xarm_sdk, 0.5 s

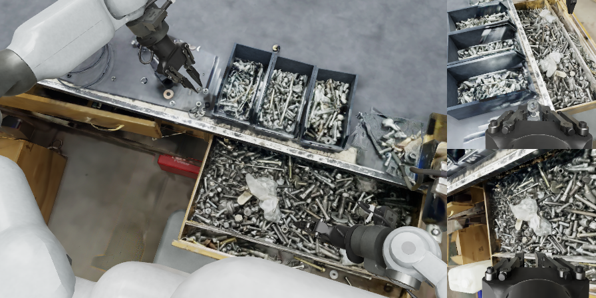R 263 -130 24, 11 56 -82, -8 -82 -57, 20. L 505 202 114, -16 -57 -81, -96 27 0, 21. Camera 105 16 1010, 28 8 -96, 29 -96 0
right.set_servo_cartesian([262.7, -130.4, 23.7, -145.5, -2.4, -7.3])
right.set_gripper_position(188)
left.set_servo_cartesian([505.3, 202.1, 114.1, -179.7, -36.2, -106.0])
left.set_gripper_position(197)

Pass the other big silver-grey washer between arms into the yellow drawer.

right.set_servo_cartesian([345.9, -15.6, 84.1, -138.3, -2.1, -10.4])
left.set_servo_cartesian([511.7, 194.7, 124.1, -179.8, -40.0, -105.1])
left.set_gripper_position(98)
